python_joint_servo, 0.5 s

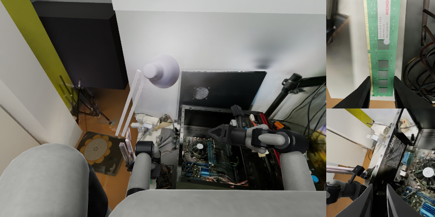R joints 27 18 15 -138 41 74 -21, 439 -127 277, 52 66 -54, 27 -73 -63, 18. L joints 21 -3 -5 -100 -9 83 1, 355 132 45, -1 -1 -100, -3 -100 1, 29. Torso joints 708. Base. Camera 66 60 803, 69 1 -72, 1 -100 0
right.servo_j([0.463, 0.313, 0.262, -2.411, 0.718, 1.291, -0.375])
right.gripper.move(0.018)
left.servo_j([0.371, -0.058, -0.096, -1.753, -0.161, 1.441, 0.012])
left.gripper.move(0.029)
torso.move(0.708)
base.move(0.000, 0.000, 0.000)

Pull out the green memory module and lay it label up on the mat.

right.servo_j([0.461, 0.328, 0.259, -2.407, 0.740, 1.282, -0.358])
right.gripper.move(0.020)
left.servo_j([0.367, -0.059, -0.091, -1.753, -0.165, 1.437, 0.008])
left.gripper.move(0.015)
base.move(0.000, 0.000, -0.001)
